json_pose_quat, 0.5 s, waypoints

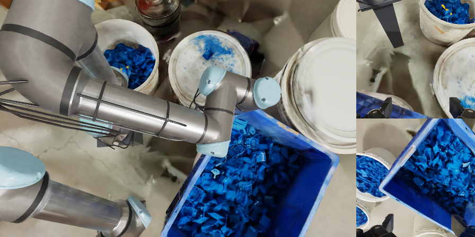R 374 -277 930, 49 1 -87, -3 100 0, 87. L 436 244 661, -26 10 -96, 34 94 1, 88. Camera 283 71 1434, 2 19 -98, 100 -8 0
{"right": {"position": [0.374, -0.277, 0.930], "rotation": [0.253, -0.016, 0.967, 0.003], "gripper": 0.087}, "left": {"position": [0.436, 0.244, 0.661], "rotation": [0.137, -0.170, -0.976, -0.027], "gripper": 0.088}}

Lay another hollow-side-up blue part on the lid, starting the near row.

{"left": {"position": [0.410, 0.111, 0.746], "rotation": [0.154, -0.334, -0.929, -0.032], "gripper": 0.087}}
